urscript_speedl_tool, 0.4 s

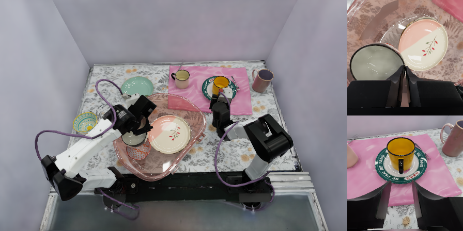R 220 849 594, 21 15 97, 98 -1 -21, 42. L -141 757 383, 0 86 51, 95 -16 27, 4. Camera 952, -2 86 51, 100 3 0

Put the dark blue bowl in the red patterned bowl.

speedl(in_tool([0.000, 0.000, 0.000, 0.00, 0.00, 0.00]), a=5) # right
rq_move(137) # right
speedl(in_tool([-0.079, -0.026, 0.084, 0.16, -0.03, 0.01]), a=5) # left
rq_move(255) # left
